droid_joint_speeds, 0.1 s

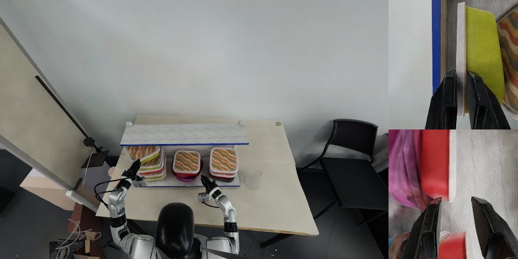R joints -16 -20 -7 -14 -52 -31 31, 333 -84 139, 78 62 -7, 10 -1 99, 29. L joints -25 46 33 -22 26 -13 -47, 340 224 292, 95 -31 0, 0 0 -100, 9. Camera -78 -62 1016, 65 3 -76, 2 -100 -1

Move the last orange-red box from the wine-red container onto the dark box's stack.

[-0.07, 0.04, 0.07, 0.02, -0.04, 0.05, 0.02, 0.65, 0.00, 0.00, 0.00, 0.00, 0.00, 0.00, 0.00, 1.00]
